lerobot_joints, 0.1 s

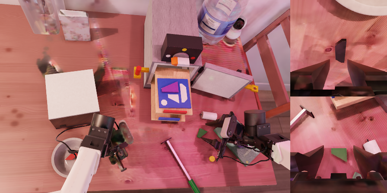R joints 7 98 48 -10 -34 -46, 344 -159 44, 32 61 -73, 89 -46 1, 57. L joints -15 95 52 -29 21 47, 306 157 37, 17 -42 -89, 91 42 -2, 32. Camera 147 201 847, 38 -16 -91, -6 -99 15
{"right_j1.pos": 7.0, "right_j2.pos": 97.6, "right_j3.pos": 47.6, "right_j4.pos": -10.3, "right_j5.pos": -34.0, "right_j6.pos": -46.3, "right_grip.pos": 65, "left_j1.pos": -15.0, "left_j2.pos": 95.5, "left_j3.pos": 52.2, "left_j4.pos": -28.7, "left_j5.pos": 21.0, "left_j6.pos": 46.9, "left_grip.pos": 37}

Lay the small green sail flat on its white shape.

{"right_j1.pos": 7.0, "right_j2.pos": 97.6, "right_j3.pos": 47.5, "right_j4.pos": -10.0, "right_j5.pos": -35.2, "right_j6.pos": -46.7, "right_grip.pos": 64, "left_j1.pos": -14.9, "left_j2.pos": 94.0, "left_j3.pos": 53.1, "left_j4.pos": -29.6, "left_j5.pos": 21.2, "left_j6.pos": 47.0, "left_grip.pos": 38}
